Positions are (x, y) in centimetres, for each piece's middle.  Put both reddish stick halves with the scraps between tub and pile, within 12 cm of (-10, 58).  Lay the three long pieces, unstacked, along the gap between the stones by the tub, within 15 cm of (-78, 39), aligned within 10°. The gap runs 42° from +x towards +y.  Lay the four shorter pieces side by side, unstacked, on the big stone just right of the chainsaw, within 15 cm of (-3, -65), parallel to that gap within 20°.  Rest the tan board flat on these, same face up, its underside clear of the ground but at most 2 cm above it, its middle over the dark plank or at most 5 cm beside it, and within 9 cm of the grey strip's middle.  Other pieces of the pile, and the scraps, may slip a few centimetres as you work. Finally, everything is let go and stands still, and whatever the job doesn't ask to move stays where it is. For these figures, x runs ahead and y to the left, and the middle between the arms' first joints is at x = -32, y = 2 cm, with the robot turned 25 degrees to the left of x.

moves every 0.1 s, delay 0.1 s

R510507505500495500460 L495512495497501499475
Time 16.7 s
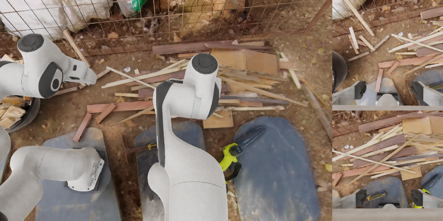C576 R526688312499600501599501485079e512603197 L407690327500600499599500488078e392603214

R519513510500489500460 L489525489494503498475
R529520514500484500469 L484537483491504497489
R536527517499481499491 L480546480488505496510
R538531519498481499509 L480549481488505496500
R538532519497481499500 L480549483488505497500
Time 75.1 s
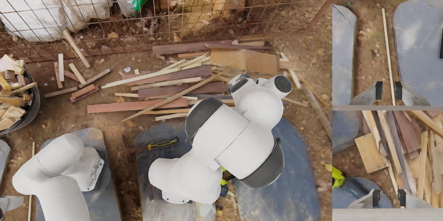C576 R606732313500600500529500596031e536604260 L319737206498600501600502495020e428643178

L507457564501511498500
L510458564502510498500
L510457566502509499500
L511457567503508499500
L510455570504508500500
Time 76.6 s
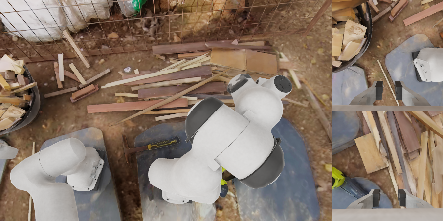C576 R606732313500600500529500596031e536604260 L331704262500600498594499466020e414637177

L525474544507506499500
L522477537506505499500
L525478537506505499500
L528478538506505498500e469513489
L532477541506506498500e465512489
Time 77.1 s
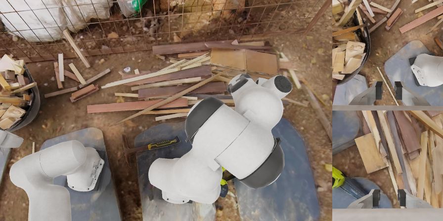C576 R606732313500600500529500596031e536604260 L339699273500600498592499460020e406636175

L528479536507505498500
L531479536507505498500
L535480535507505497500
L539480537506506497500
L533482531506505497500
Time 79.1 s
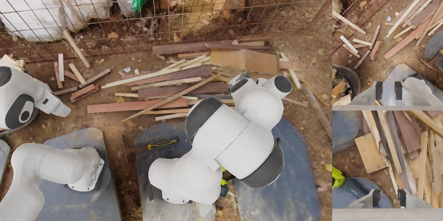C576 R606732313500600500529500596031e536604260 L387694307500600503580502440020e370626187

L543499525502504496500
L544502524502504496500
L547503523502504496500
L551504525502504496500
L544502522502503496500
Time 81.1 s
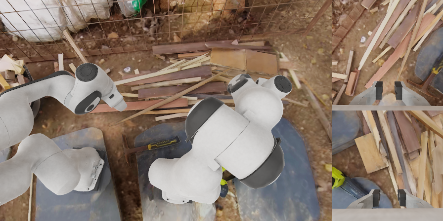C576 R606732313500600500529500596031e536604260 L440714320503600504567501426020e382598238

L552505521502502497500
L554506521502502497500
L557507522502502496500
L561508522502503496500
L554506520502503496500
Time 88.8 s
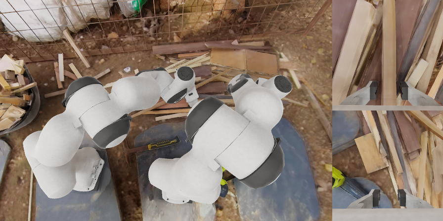C576 R606732313500600500529500596031e536604260 L528756338510599504543500410036e452632282

hold
L499501500500500500464
L499501500500500500464
L499501501500500500478
L498500502500500500478
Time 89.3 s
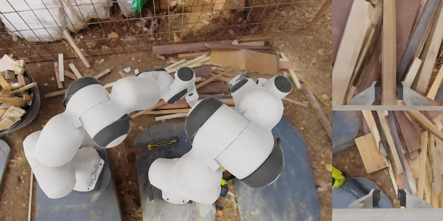C576 R606732313500600500529500596031e536604260 L529757338510599504543500410023e452632282

L498499502500500500478
L498491502
L499483502
L499470501
L499457499
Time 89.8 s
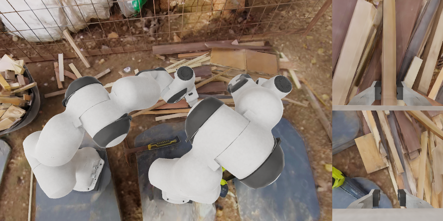C576 R606732313500600500529500596031e536604260 L529756339510599505543500410023e451632282

L498451497
L496449495
L494461494
L492473493
L490485493
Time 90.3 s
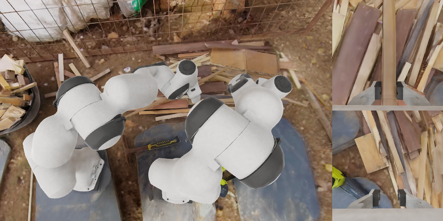C576 R606732313500600500529500596031e536604260 L531744340512599505543499410023e448627281

L490491492500500503490
L490491493500500503490
L491490493
L492489494
L494490495
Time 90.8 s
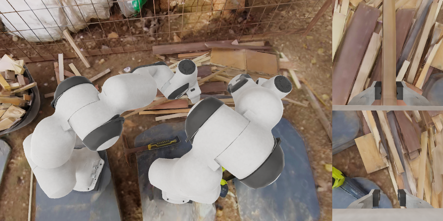C576 R606732313500600500529500596031e536604260 L530744339511599504543499410023e447626280

L496492497
L498497498
hold
L501503501
L502504501
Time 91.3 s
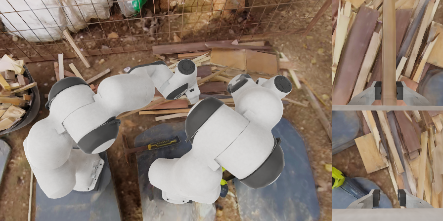C576 R606732313500600500529500596031e536604260 L528740338510599504542500409023e446623278

L502503502
L503503502
L503503502
L503503502
L503503502
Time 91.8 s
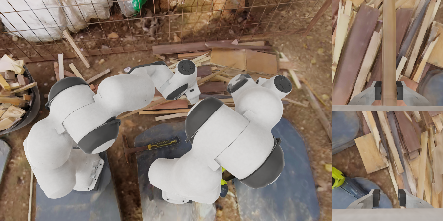C576 R606732313500600500529500596031e536604260 L528741338509599505543500410023e446623278

L503503502
L503502502
L503501503
L503500503
L503500502
hold
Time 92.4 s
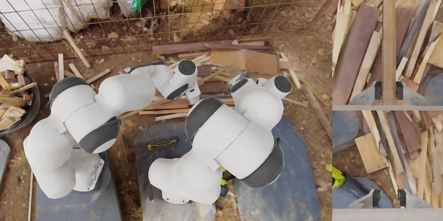C576 R606732313500600500529500596031e536604260 L528741338509599505543500410023e446624278

L486495498
L472490496
L469489495
L458483491
L451477488499501500490
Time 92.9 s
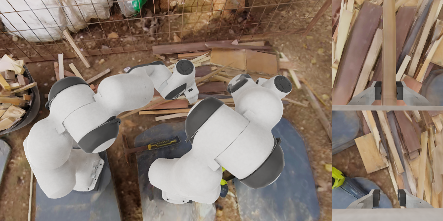C576 R606732313500600500529500596031e536604260 L525742339509599505544501410023e445623278

L444473485
L451475486
L449475485
L448476484499502500490
L445476484
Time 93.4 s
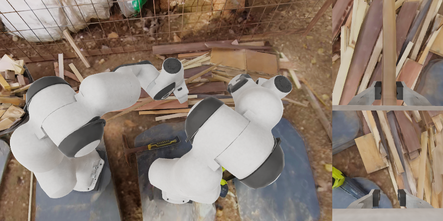C576 R606732313500600500529500596031e536604260 L511736337508600505546501411023e437615275

L452479485
L451478485
L449478485
L445477484
L453480485
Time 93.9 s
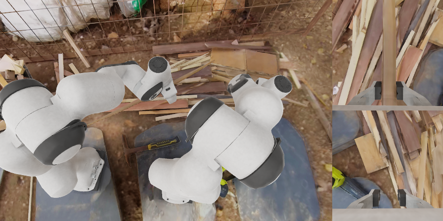C576 R606732313500600500529500596031e536604260 L497731335507600504547500412023e427608271

L451479484
L450478483500502499490
L446478483
L453481484
L451480483
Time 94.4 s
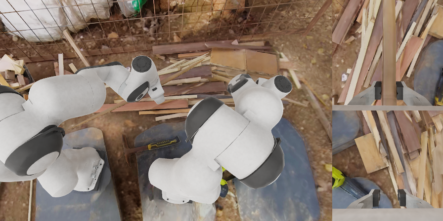C576 R606732313500600500529500596031e536604260 L483725333507600504547500412023e417602265

L449480482500502500490
L445479481
L453481482
L451480480498501500490
L450480479
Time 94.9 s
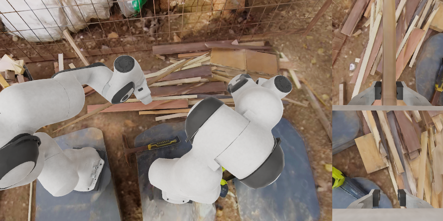C576 R606732313500600500529500596031e536604260 L469720331507600505549501413023e406598258

L446479479
L454482481499502500490
L452482479499501499490
L451482478
L447481477499501500490
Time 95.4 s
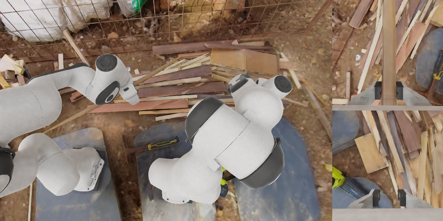C576 R606732313500600500529500596031e536604260 L455714329506600505551501414023e395597249

L455484478
L454483477499501499490
L453483476499500499490
L449483476
L457486478
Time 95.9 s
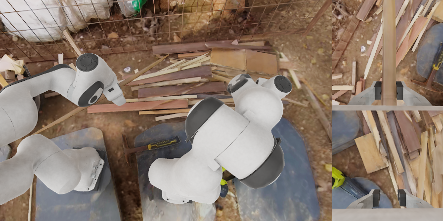C576 R606732313500600500529500596031e536604260 L440709326505600504554501416023e384598238

L457485477500501498490
L456486475500500498490
L452485474499499499490
L460488476
L459487476500500498490
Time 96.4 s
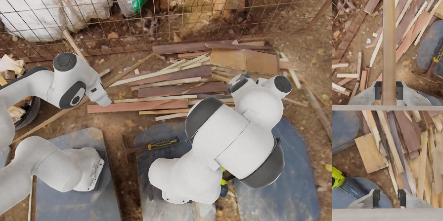C576 R606732313500600500529500596031e536604260 L425703323504600504558501418023e376601225

L458487476500501498490
L454487475500500499490
L463490477
L463491475501501498490
L462491474501501498490
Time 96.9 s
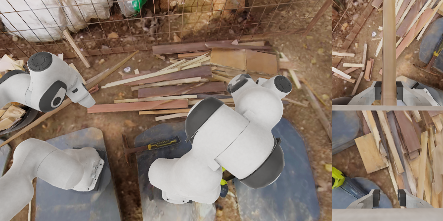C576 R606732313500600500529500596031e536604260 L411698320503600503562501421023e372608211

L457491472500500498490
L466493475
L465494474
L465495473501502498490
L461495472500501499490
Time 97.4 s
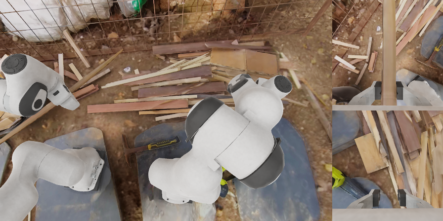C576 R606732313500600500529500596031e536604260 L396693316503600503565500424023e371615199

L469497475
L469497473
L468498472501503498490
L463498471501502498490
L472499474501503498490
